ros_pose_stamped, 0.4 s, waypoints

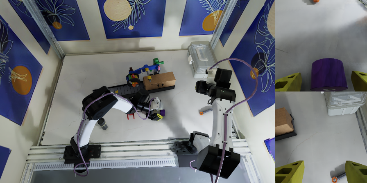R 268 -368 227, 68 -8 -73, -12 -99 0, 50. L 219 -154 22, -12 -87 -48, -99 13 1, 60. Camera -196 -23 941, 53 1 -85, -3 -100 -3
right_pose: {position: {x: 0.2676, y: -0.3683, z: 0.2274}, orientation: {x: 0.928, y: -0.055, z: 0.367, w: 0.020}}
right_gripper: {position: 0.0496}
left_pose: {position: {x: 0.2195, y: -0.1542, z: 0.0224}, orientation: {x: 0.570, y: -0.643, z: 0.335, w: 0.386}}
left_gripper: {position: 0.0595}

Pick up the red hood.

right_pose: {position: {x: 0.2675, y: -0.3683, z: 0.2273}, orientation: {x: 0.929, y: -0.054, z: 0.367, w: 0.021}}
right_gripper: {position: 0.0499}
left_pose: {position: {x: 0.2222, y: -0.1384, z: 0.0645}, orientation: {x: 0.592, y: -0.629, z: 0.338, w: 0.374}}
left_gripper: {position: 0.0597}
